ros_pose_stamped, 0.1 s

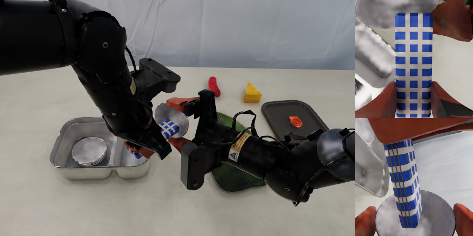R 318 -6 151, 63 75 -20, 28 3 96, 77. L 258 51 158, 15 -16 -98, -72 -70 0, 33. Camera -7 -6 485, 71 -1 -70, 1 -100 2
right_pose: {position: {x: 0.3180, y: -0.0056, z: 0.1509}, orientation: {x: 0.334, y: 0.699, z: 0.612, w: 0.157}}
right_gripper: {position: 0.0775}
left_pose: {position: {x: 0.2578, y: 0.0505, z: 0.1579}, orientation: {x: 0.916, y: -0.385, z: 0.101, w: 0.044}}
left_gripper: {position: 0.0332}

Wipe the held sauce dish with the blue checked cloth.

right_pose: {position: {x: 0.3180, y: -0.0056, z: 0.1508}, orientation: {x: 0.334, y: 0.700, z: 0.612, w: 0.157}}
right_gripper: {position: 0.0650}
left_pose: {position: {x: 0.2745, y: 0.0430, z: 0.1517}, orientation: {x: 0.917, y: -0.384, z: 0.096, w: 0.039}}
left_gripper: {position: 0.0199}
